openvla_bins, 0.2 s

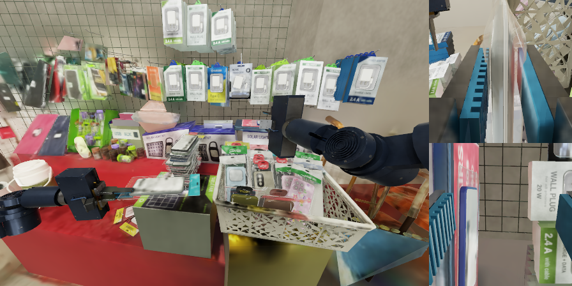R 181 -83 517, -8 -29 95, 0 -96 -30, 43. L -259 151 441, 100 -2 9, -2 92 40, 12. Base. Camera 690, 0 -93 -38

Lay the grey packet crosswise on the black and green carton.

128 128 128 128 128 128 124 128 176 144 125 127 131 1 128 128 128
